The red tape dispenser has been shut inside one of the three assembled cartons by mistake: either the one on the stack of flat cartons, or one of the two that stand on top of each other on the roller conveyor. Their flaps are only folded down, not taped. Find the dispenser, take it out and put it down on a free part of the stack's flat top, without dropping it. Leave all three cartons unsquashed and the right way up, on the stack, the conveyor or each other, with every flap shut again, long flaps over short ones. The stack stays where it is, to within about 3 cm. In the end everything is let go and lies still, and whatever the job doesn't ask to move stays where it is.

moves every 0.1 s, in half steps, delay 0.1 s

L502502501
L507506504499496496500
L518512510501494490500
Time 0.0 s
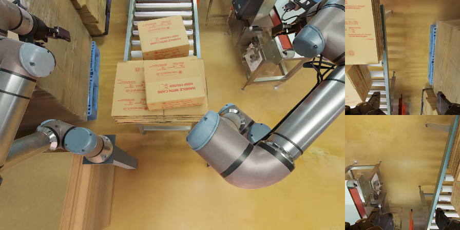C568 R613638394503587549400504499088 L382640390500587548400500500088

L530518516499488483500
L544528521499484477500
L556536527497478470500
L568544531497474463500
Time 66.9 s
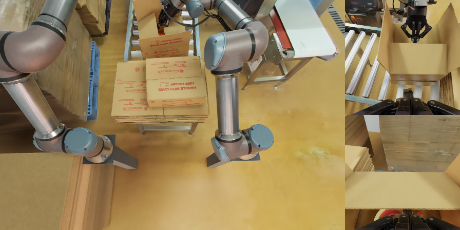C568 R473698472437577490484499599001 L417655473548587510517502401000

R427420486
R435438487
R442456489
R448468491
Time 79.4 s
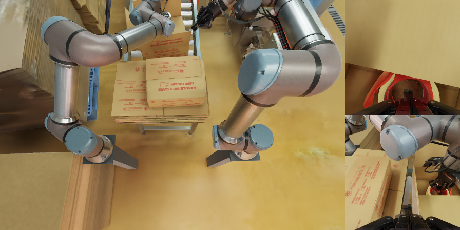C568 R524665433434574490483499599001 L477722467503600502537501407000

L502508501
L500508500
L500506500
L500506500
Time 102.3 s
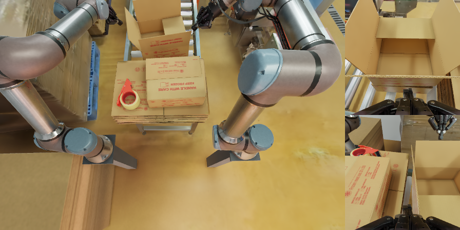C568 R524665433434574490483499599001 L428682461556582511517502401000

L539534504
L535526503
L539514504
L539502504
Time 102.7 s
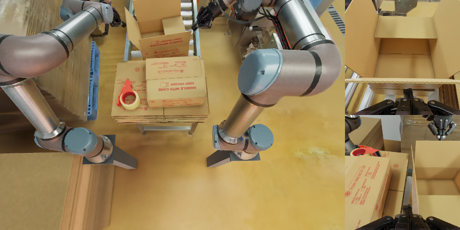C568 R524665433434574490483499599001 L432686461556582511517502401000

L542494506
L544488506
L546484507
L546482507
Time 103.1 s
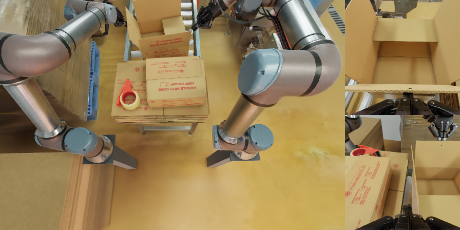C568 R524665433434574490483499599001 L437686462556582511517502401000

L547482505
L546480507
L548484508
L548488508
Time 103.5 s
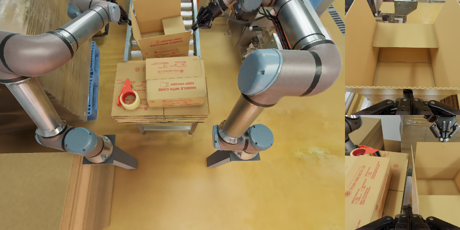C568 R524665433434574490483499599001 L442684463556582511517502401000

L551494506
L551496506
L551498506
L550498508
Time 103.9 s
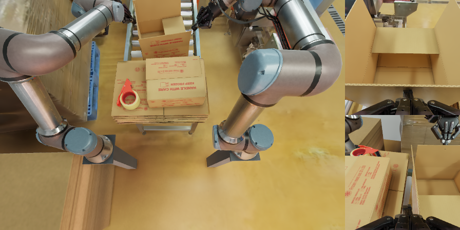C568 R524665433434574490483499599001 L448683464556582511517502401000

L550498508
L550498508
L550502508
L548508508
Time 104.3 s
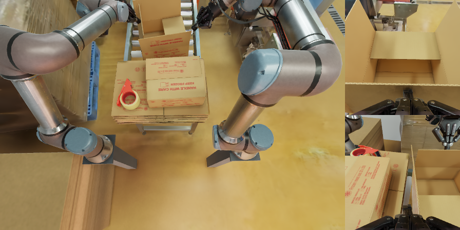C568 R524665433434574490483499599001 L453682465556582511517502401000

L548514508
L548516508
L546518507
L546520507
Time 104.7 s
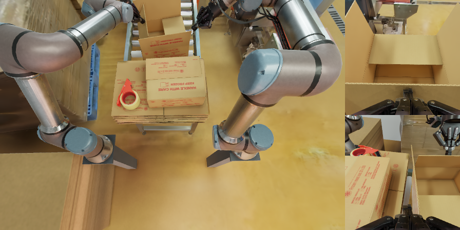C568 R524665433434574490483499599001 L459684466556582511517502401000

L546520507
L540518507
L536522506
L534526505
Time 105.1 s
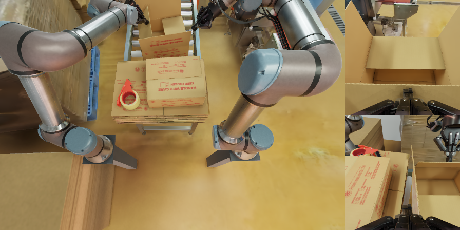C568 R524665433434574490483499599001 L464686466556582511517502401000

L532532504
L532536504
L532540504
L530542504
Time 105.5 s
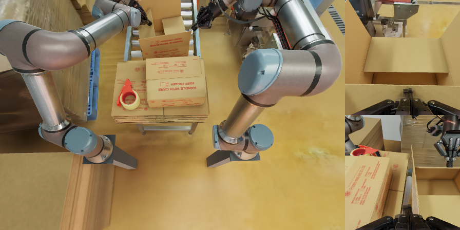C568 R524665433434574490483499599001 L468689467556582511517502401000

L527536503
L522536503
L520540503
L516536501
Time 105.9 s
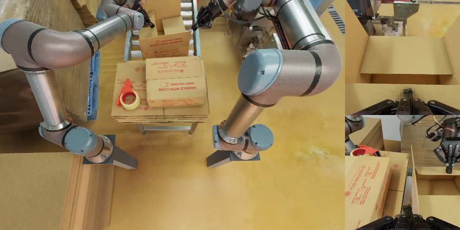C568 R524665433434574490483499599001 L471693468556582511517502401000

L513536500
L511534499
L508534501
L506534500
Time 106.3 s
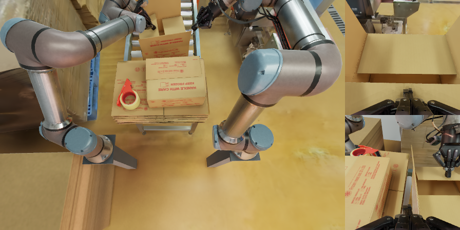C568 R524665433434574490483499599001 L473697468556582511517502401000

L504534499
L503534499
L503536499
L501536498
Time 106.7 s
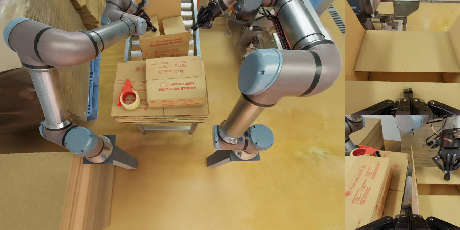C568 R524665433434574490483499599001 L473701469556582511517502401000

L501532498
L501526498
L501518498
L501512498
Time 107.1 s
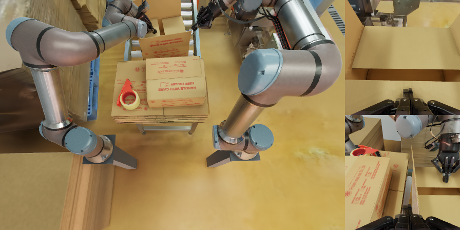C568 R524665433434574490483499599001 L473705469556582511517502401000

L501508498
L501506498
L489468503
L477432507
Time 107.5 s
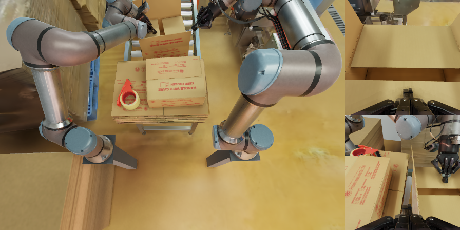C568 R524665433434574490483499599001 L473706468556582511517502401000

L461388521
L447350533
L440332541
L451364532
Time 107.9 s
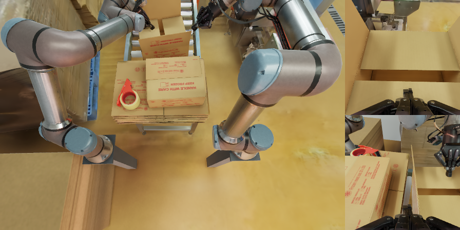C568 R524665433434574490483499599001 L470696470555583511517501401000

L448358535
L454374531
L456378530
L459384528
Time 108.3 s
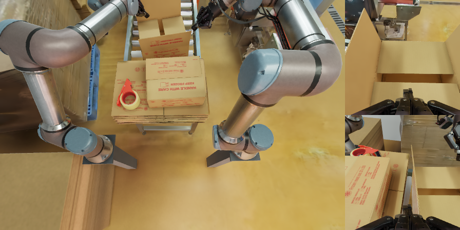C568 R524665433434574490483499599001 L464680475555583511517501401000

L461390527
L470416520
L478442514
L487468508
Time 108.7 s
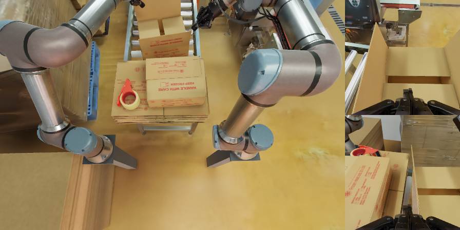C568 R524665433434574490483499599001 L459667478555582511517502401000

L492482504
L495490503
L497492501
L497494501
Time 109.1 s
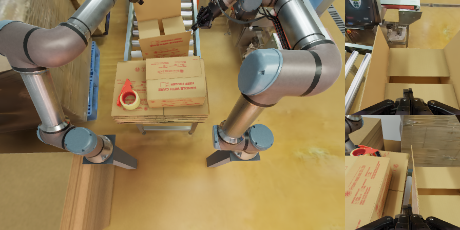C568 R524665433434574490483499599001 L458665479556582511517502401000

hold
hold
hold
hold
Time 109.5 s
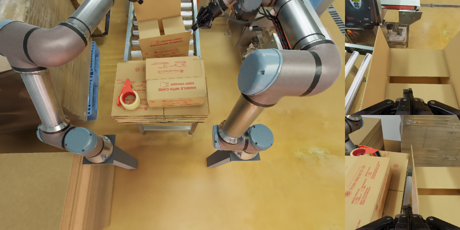C568 R524665433434574490483499599001 L458664479556582511517502401000

hold
L500502506
L497500528
L489498558
L481498589
L471500613499500502500
L462504626
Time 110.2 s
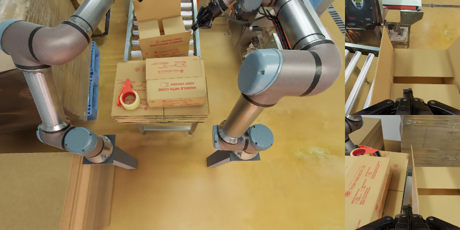C568 R524665433434574490483499599001 L457664485556582511517502401000

L456510626
L453514617
L455518597499500502500
L461516571
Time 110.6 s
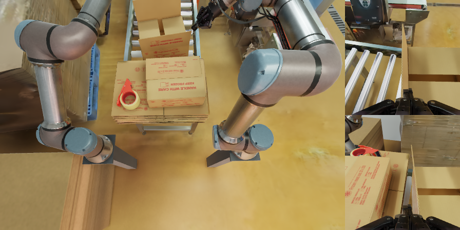C568 R524665433434574490483499599001 L452665500555583511517502401000

L474512546
L483508526
L492504512
L496502505
